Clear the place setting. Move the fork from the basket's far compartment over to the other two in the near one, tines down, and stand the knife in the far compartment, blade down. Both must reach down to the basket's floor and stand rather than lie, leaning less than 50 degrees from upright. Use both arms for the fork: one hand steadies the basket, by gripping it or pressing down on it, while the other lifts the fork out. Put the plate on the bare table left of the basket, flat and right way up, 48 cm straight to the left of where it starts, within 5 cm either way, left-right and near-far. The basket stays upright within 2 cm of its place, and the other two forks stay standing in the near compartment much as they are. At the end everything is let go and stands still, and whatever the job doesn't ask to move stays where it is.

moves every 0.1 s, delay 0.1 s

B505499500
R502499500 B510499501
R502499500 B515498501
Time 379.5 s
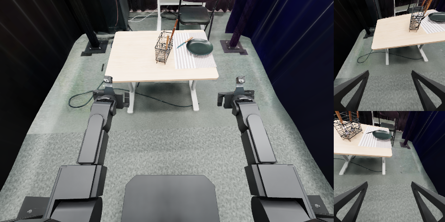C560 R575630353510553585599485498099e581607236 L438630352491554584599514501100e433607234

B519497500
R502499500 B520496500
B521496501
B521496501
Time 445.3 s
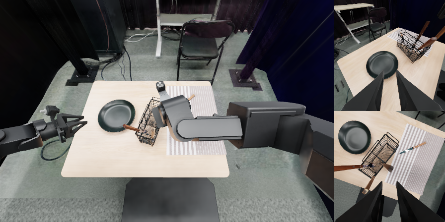C560 R502619311489594533595500530031e576576293 L414627314566547559567499426028e373563223

R530504506492510503500
R529502509494510503500
R530508506493511503500
R530512503492512503500e525501486
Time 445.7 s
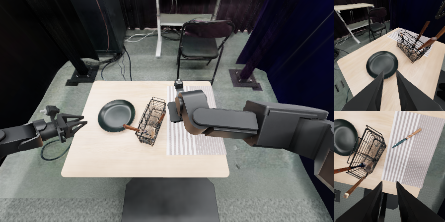C560 R513622313490597524598506517031e586576289 L414627314566547559567499426028e373563223

R530511505493512502500e523498489
R533510508495512501500
R533514508494514503500
R534518505493513502500
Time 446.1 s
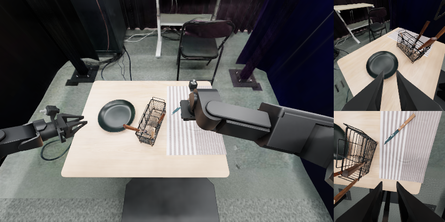C560 R524626314489598517599511501031e594578283 L414627314566547559567499426028e373563223

R535518506494514501500
R534517508495515502500
R533518506495514502500
R536520506495515502500e516504479
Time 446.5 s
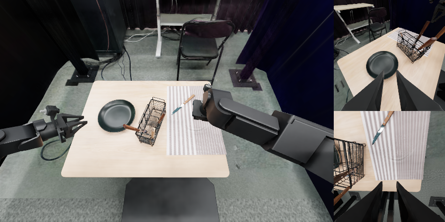C560 R537634316488599511597514481031e601582273 L414627314566547559567499426028e373563223

R535520507495515503500e514504479
R536518508496514502500
R535519506496515503505
R535520506496515503505
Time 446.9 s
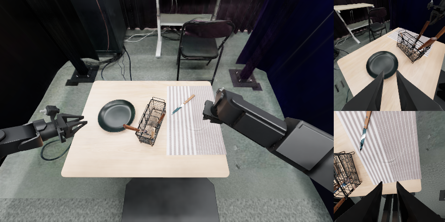C560 R547641318486599509592516465033e604584266 L414627314566547559567499426028e373563223

R535520505496515503500
R536520506497515503500
R535520506497515503500
R533518505497514503500
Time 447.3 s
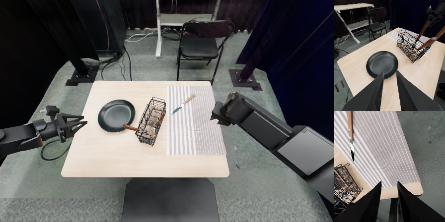C560 R560649321482598508582519447035e606587258 L414627314566547559567499426028e373563223

R523512503498509502500
R518510502498508502500
R515509502498507503500
R516509502498507503500
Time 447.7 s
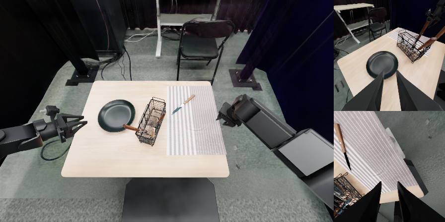C560 R566652322480598508577521440035e606588255 L414627314566547559567499426028e373563223

R513508501499506502500
R511506501499505502500
R508505500499504502500
R509505501499504501500
